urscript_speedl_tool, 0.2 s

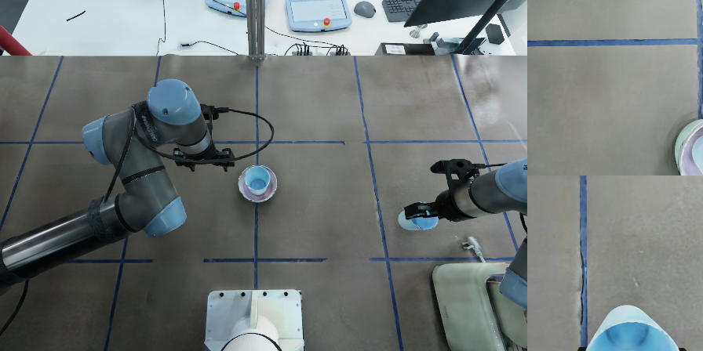R 435 675 132, 0 100 0, 100 0 0, 76. L -150 651 262, 0 100 1, 100 0 -1, 88. Camera 786, 0 94 35, 100 0 0

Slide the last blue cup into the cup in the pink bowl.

speedl(in_tool([0.000, 0.000, 0.000, 0.00, 0.00, 0.00]), a=5) # right
rq_move(150) # right
speedl(in_tool([-0.023, -0.249, -0.056, 0.00, 0.00, 0.00]), a=5) # left
rq_move(0) # left
